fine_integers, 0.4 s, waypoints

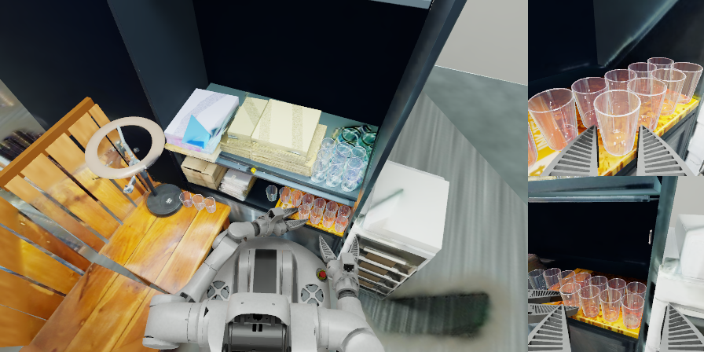R 358 -268 169, 93 -2 -36, -2 -100 2, 118. L 519 -149 39, 47 -80 -38, -86 -51 0, 50. Camera -125 -29 1279, 56 4 -82, 5 -100 -1
35810,-26803,16881,25696,-19,17595,11843,51932,-14896,3884,19364,-11051,12967,5044

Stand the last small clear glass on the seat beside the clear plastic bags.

35810,-26803,16881,25696,-19,17595,11828,52095,-14920,4013,19345,-11078,12994,3787
